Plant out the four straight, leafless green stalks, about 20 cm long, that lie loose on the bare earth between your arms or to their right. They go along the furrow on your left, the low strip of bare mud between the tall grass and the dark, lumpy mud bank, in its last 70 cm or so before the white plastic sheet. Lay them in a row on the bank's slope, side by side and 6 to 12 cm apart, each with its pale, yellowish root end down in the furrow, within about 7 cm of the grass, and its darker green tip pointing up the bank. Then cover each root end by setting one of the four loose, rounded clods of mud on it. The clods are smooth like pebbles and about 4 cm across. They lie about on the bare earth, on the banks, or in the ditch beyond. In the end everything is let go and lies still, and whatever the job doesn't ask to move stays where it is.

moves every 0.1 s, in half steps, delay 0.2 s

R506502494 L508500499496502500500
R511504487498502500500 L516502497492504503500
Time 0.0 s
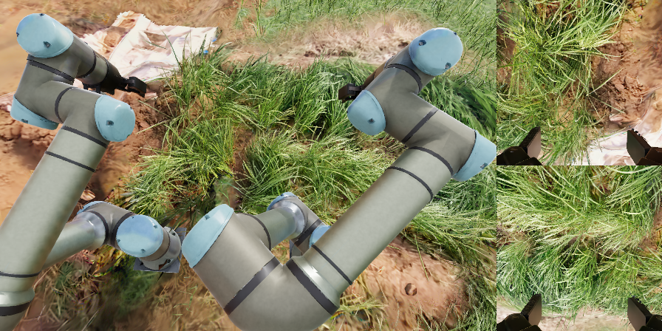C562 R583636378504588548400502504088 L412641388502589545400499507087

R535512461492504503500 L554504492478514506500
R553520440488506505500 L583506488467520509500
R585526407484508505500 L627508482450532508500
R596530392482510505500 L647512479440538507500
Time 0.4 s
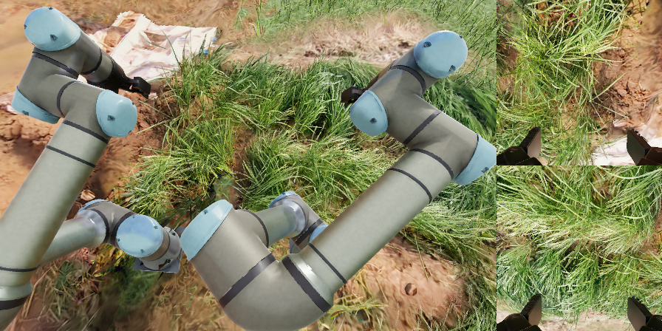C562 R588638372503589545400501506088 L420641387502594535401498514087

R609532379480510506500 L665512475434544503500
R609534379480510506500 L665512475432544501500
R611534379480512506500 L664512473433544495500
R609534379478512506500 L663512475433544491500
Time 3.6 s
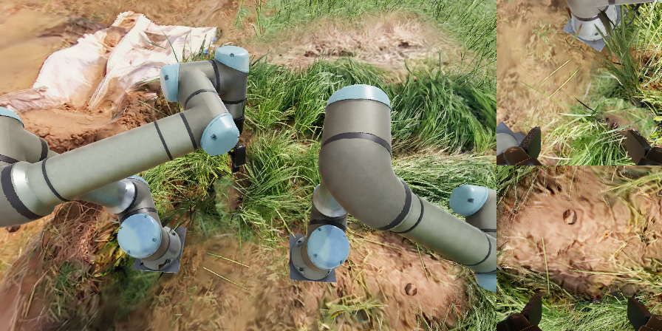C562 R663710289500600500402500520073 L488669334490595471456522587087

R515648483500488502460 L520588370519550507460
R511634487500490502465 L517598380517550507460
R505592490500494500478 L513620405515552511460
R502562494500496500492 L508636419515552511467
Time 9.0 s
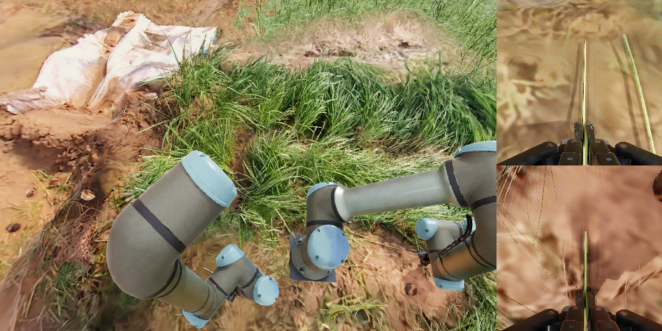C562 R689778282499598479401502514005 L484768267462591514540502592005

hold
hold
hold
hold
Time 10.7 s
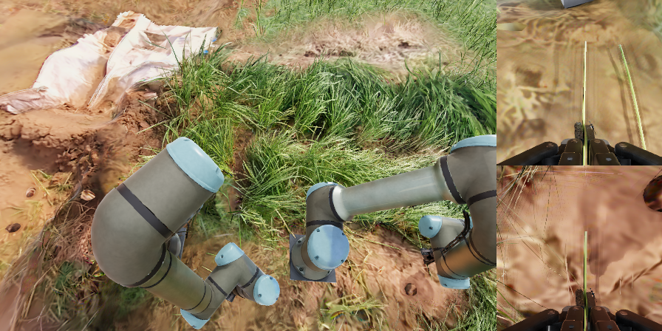C562 R689769284499598479401502514005 L484759267461591515540502592000

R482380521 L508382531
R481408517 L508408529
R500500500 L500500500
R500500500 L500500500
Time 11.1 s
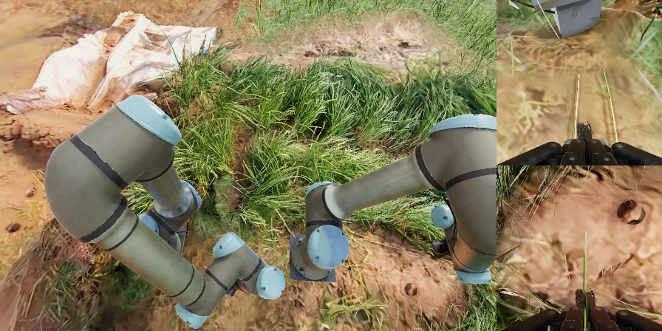C562 R687748287499598479401502514005 L485738272461591514540503592000

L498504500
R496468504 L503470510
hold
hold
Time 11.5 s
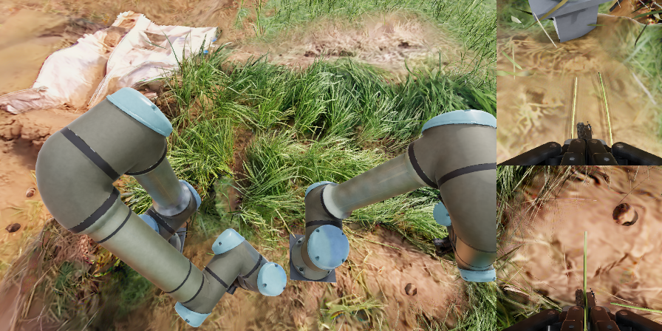C562 R687748287499598479401502514005 L486738272461591514540502592000

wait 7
L500506496500500500514
L499510492500500500512
L498534478500502500510
L497552466
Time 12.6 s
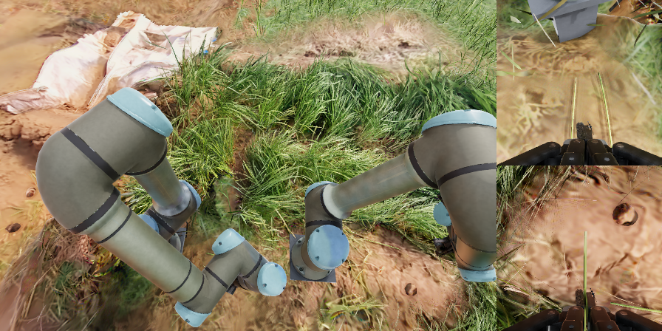C562 R687748287499598479401502514005 L486739272462591514540502592012

L496576452500504502500
L496584446500506502500
L496576454
L497558464
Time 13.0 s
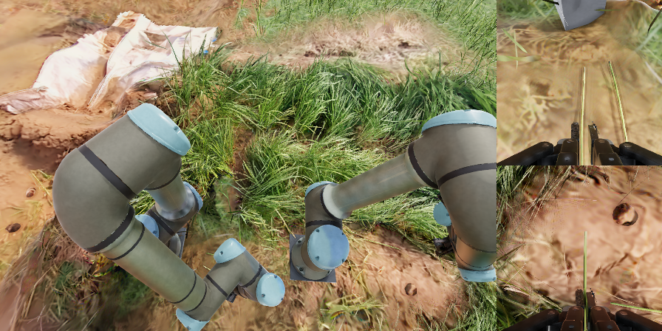C562 R687748287499598479401502514005 L485748265462591515542503591011

L498530480
L499516488
L500504496
L500502496
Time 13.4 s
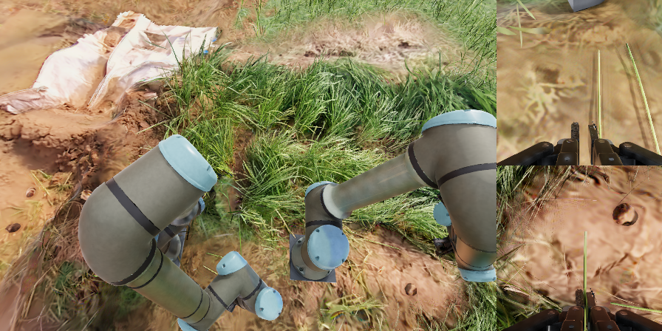C562 R687748287499598479401502514005 L485758260462591516543502590011

hold
hold
hold
hold
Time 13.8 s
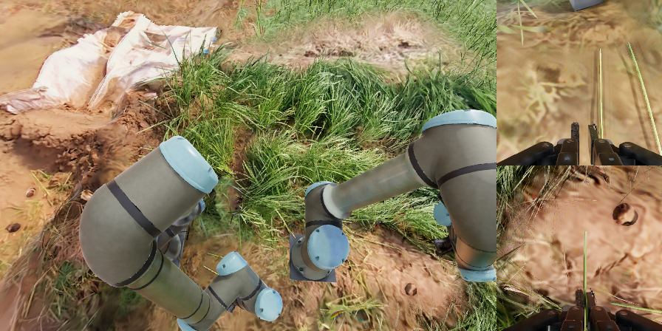C562 R687748287499598479401502514005 L485758259462591516543503590011

L500502504
L500504506
L499514518500502502500
L496522530500502504500
L495532539500502506500
L495536537500502506500
L496536526
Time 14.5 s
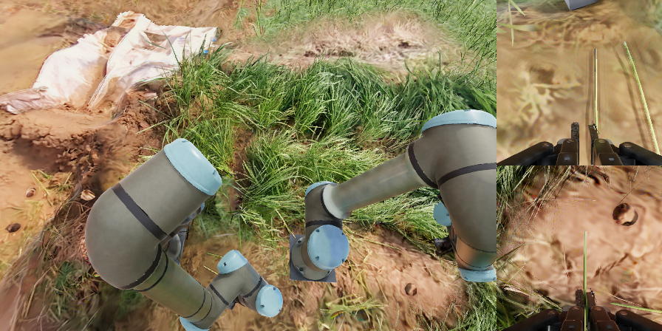C562 R687748287499598479401502514005 L485761263460590516544504590011

L495532516
L496522506
L496516504
L498510502
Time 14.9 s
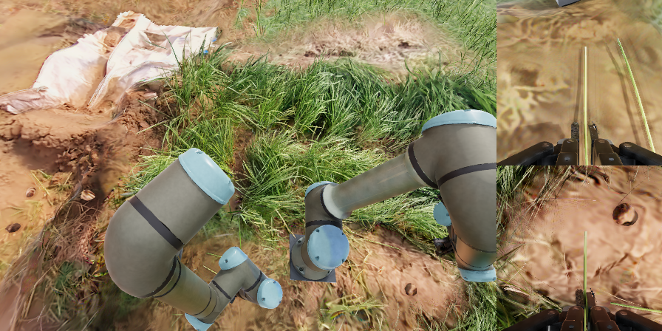C562 R687748287499598479401502514005 L484767266458589516545504589011

L498508502
L498506502
L498506502
L498504502
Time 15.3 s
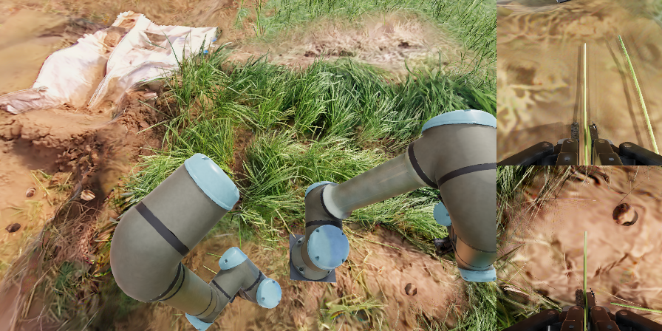C562 R687748287499598479401502514005 L484769267458589516545504589011

L500504502
L500502502502500500488
L500502502502500500488
L500500500500500500489
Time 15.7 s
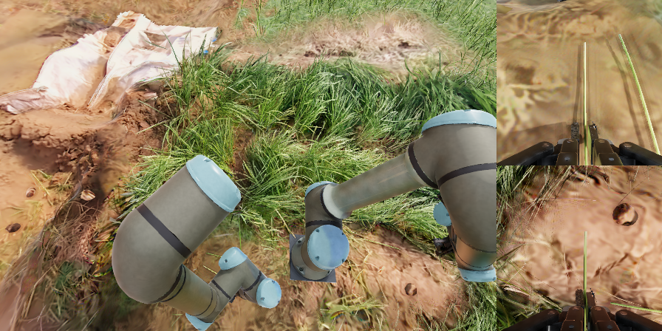C562 R687748287499598479401502514005 L484769267458589516545504589011

L500500500500500500495
hold
hold
hold
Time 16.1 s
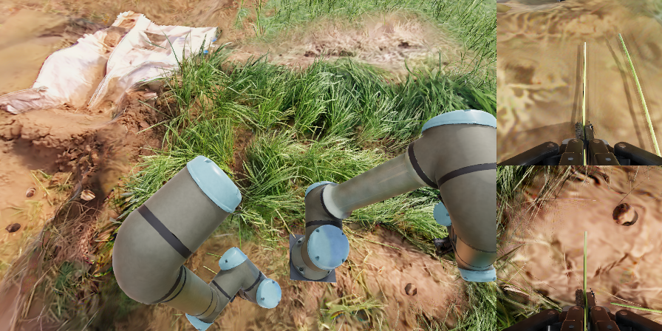C562 R687748287499598479401502514005 L484769267458589517544504589003

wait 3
L500498500
hold
hold
L500492500
L502488500
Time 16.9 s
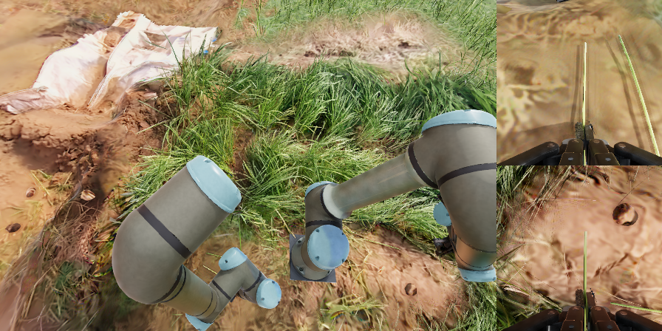C562 R687748287499598479401502514005 L484769267458589517545504589003

L502464500
L502446502
L506410506
L507392512
